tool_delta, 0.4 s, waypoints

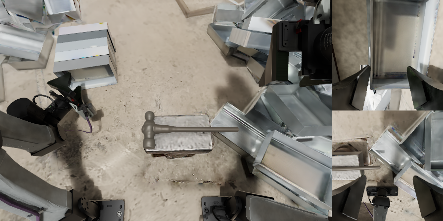R 262 257 202, 0 89 45, 100 0 0, 87. L -336 466 342, 42 6 91, 4 100 -9, 67. Camera 559, 2 90 44, 100 -2 0

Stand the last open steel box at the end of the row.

R500500500500500500500 L511430458483503502501
